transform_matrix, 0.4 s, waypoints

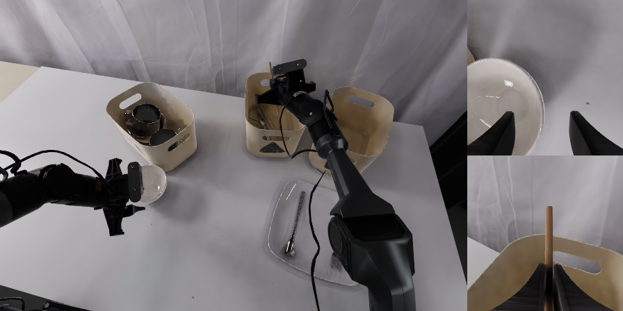R 664 -32 188, 82 48 -31, 51 -86 1, 5. L 283 235 96, 38 -22 -90, -89 -37 -28, 42. Camera 83 -45 641, 56 13 -82, 22 -98 0
right matrix: 0.263 0.511 0.818 0.664 0.171 -0.860 0.481 -0.032 0.949 0.013 -0.314 0.188; gripper: 0.005
left matrix: 0.271 -0.886 0.375 0.283 -0.901 -0.371 -0.224 0.235 0.338 -0.277 -0.899 0.096; gripper: 0.042

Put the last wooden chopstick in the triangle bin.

right matrix: 0.279 0.512 0.812 0.662 0.155 -0.859 0.488 -0.030 0.948 -0.010 -0.320 0.163; gripper: 0.000
left matrix: 0.272 -0.886 0.375 0.283 -0.901 -0.371 -0.224 0.235 0.338 -0.277 -0.899 0.096
